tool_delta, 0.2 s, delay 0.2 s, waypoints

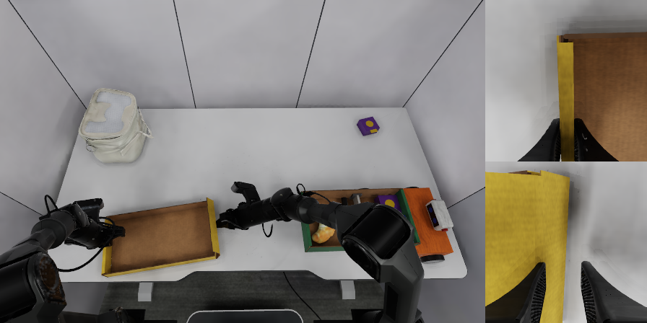R -50 817 253, -71 70 0, 69 70 17, 26. L -376 826 202, 0 100 3, 99 -1 16, 9. Camera 856, 0 87 49, 100 0 0

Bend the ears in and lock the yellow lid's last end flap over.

R492477519486496499501 L494502508499499498491
